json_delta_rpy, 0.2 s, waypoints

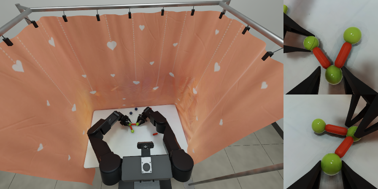R 473 53 25, -47 66 -58, 80 60 4, 33. L 464 141 40, -18 -62 -77, -72 61 -32, 38. Camera -117 26 1252, 63 -2 -78, -3 -100 -1

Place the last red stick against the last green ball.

{"right": {"position": {"x": -0.3, "y": 0.1, "z": 0.0}, "grip": 0.23}, "left": {"position": {"x": -13.0, "y": -10.5, "z": 24.5}, "rotation": {"roll": -0.5, "pitch": -0.2, "yaw": 3.5}, "grip": 0.37}}
